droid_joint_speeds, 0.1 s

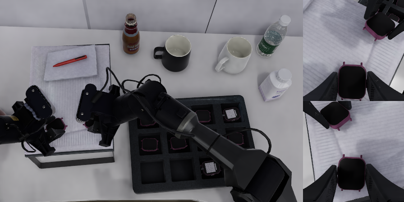R joints 50 110 -102 18 56 -40, 268 119 181, 9 55 -83, 99 -12 2, 38. L joints 0 65 -50 -30 60 62, 252 215 177, 35 -44 -83, -78 -62 -1, 38. Camera -14 21 933, 41 -5 -91, 1 -100 6

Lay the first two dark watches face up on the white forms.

[0.00, 0.00, -0.01, -0.01, 0.00, 0.01, 0.73, -0.02, -0.01, 0.00, 0.01, -0.01, -0.02, 0.72]
